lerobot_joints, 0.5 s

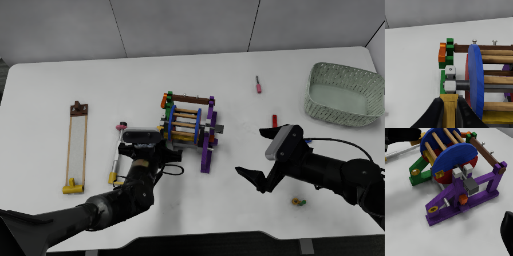R joints 13 70 -31 81 34 -104, 264 -119 207, 50 69 -52, 81 -59 -1, 99. L joints -46 94 -37 -66 -38 40, 341 97 151, 85 -15 -50, -17 -99 1, 10. Camera 14 11 861, 43 0 -90, -4 -100 -2
{"right_j1.pos": 13.2, "right_j2.pos": 70.3, "right_j3.pos": -31.5, "right_j4.pos": 80.8, "right_j5.pos": 34.2, "right_j6.pos": -103.7, "right_grip.pos": 99, "left_j1.pos": -46.3, "left_j2.pos": 93.5, "left_j3.pos": -37.4, "left_j4.pos": -65.5, "left_j5.pos": -37.5, "left_j6.pos": 40.0, "left_grip.pos": 10}

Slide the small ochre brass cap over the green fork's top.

{"right_j1.pos": 13.2, "right_j2.pos": 70.3, "right_j3.pos": -31.5, "right_j4.pos": 80.8, "right_j5.pos": 34.2, "right_j6.pos": -103.7, "right_grip.pos": 100, "left_j1.pos": -44.6, "left_j2.pos": 95.5, "left_j3.pos": -40.4, "left_j4.pos": -64.6, "left_j5.pos": -36.2, "left_j6.pos": 41.0, "left_grip.pos": 0}
